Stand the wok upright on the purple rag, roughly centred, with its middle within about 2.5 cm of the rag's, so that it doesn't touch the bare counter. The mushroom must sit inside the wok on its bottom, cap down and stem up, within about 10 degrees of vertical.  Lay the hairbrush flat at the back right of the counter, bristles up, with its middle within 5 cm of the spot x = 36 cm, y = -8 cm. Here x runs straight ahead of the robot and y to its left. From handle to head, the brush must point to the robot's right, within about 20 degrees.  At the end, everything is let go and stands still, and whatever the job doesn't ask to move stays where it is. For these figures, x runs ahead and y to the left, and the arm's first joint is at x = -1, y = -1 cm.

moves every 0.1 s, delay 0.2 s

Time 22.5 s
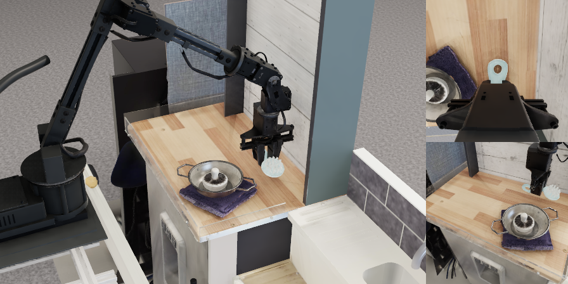C532 R525668499499600502406500465019

R505498496
R505497497
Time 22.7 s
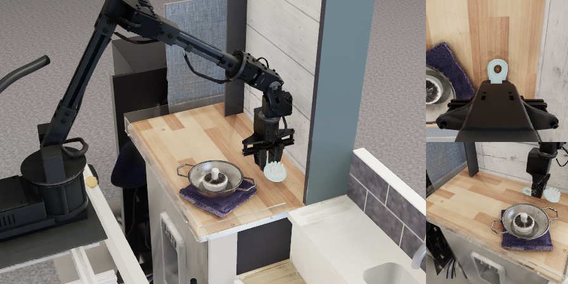C532 R526670499500600502408501461019

R505496497
R505496497
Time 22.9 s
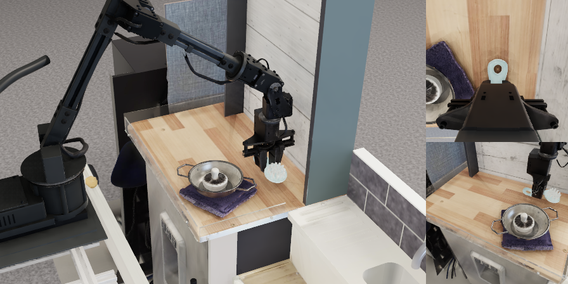C532 R526670499500600502408501461019

R504497497
R502498498
R502498499
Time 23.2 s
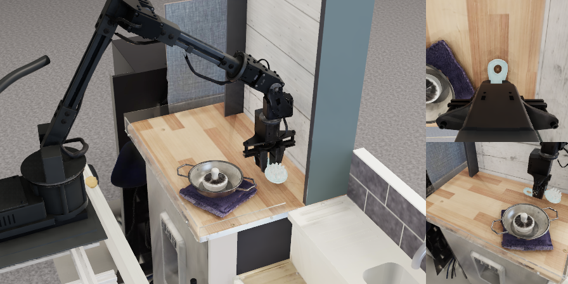C532 R526670498500600502408501461019

R502498500
hold
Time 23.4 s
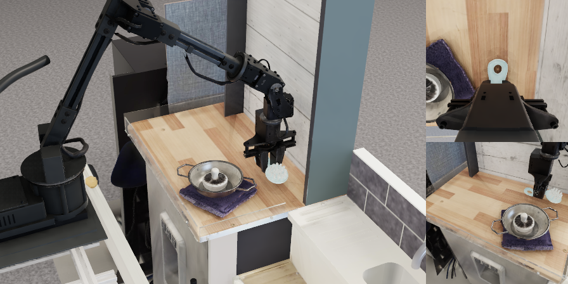C532 R526670498500600502408501462019

hold
hold
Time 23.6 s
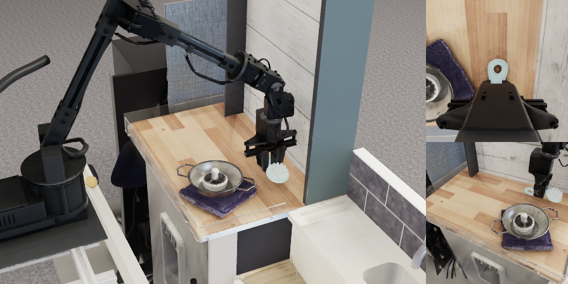C532 R527670498501600502408502462019

R500506500
R500513500
R499516500
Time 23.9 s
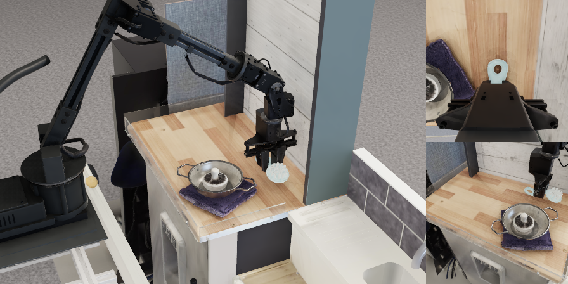C532 R527670498501600502408502462019

R497516499
R498512499
